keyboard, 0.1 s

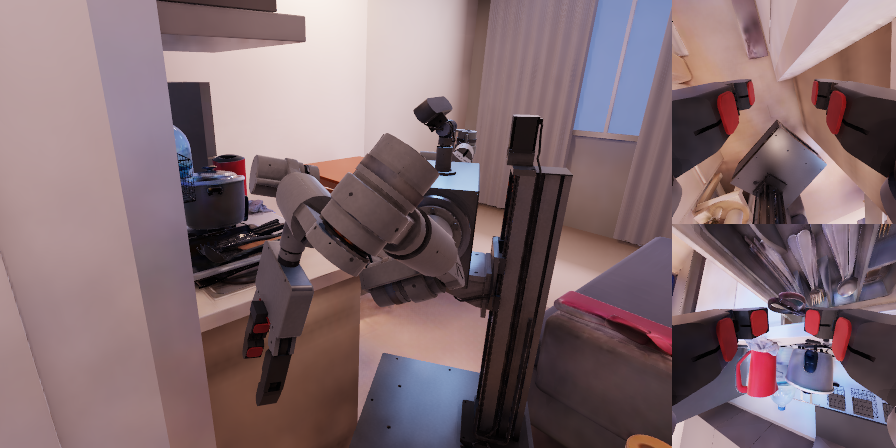R -97 586 1719, -84 53 -13, 16 1 -99, 37. L -167 602 711, -27 96 7, -35 -17 92, 106. Base. Head -13 40. Camera 753, 0 34 94, 100 0 0

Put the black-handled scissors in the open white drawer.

R> a2 f6 s3 j1 x10
